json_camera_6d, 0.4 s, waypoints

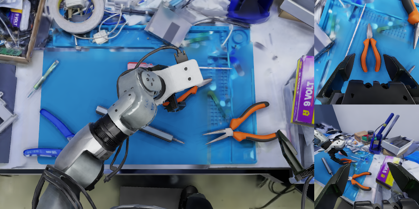R 256 37 685, -41 -82 41, 91 -39 13, 82. L 43 -32 841, 47 1 88, 30 94 -17, 64. Camera 847, 2 -19 -98
{"right": {"position": [0.256, 0.037, 0.685], "rotation": [-0.053, -0.422, -0.905, 0.912, -0.390, 0.129], "gripper": 0.082}, "left": {"position": [0.043, -0.032, 0.841], "rotation": [0.831, -0.347, -0.436, 0.303, 0.938, -0.168], "gripper": 0.064}}

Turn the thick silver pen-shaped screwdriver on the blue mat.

{"right": {"position": [0.256, 0.037, 0.685], "rotation": [-0.053, -0.422, -0.905, 0.912, -0.390, 0.129], "gripper": 0.082}, "left": {"position": [0.028, -0.024, 0.822], "rotation": [0.836, -0.051, -0.546, -0.025, 0.991, -0.130], "gripper": 0.065}}
